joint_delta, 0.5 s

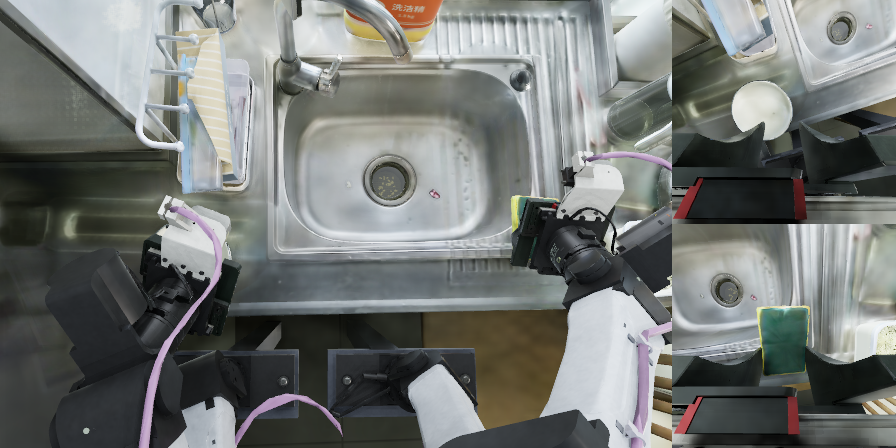R joints -52 80 40 -23 -22 -43, 211 -333 52, 56 -9 -82, -8 -100 6, 61. L joints 22 33 33 -58 22 36, 149 147 111, 58 -17 -80, -33 -94 -4, 55. Camera 141 0 698, 13 -5 -99, 0 -100 5

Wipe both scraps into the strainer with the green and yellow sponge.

R718516496545667667487 L629498552442684628505
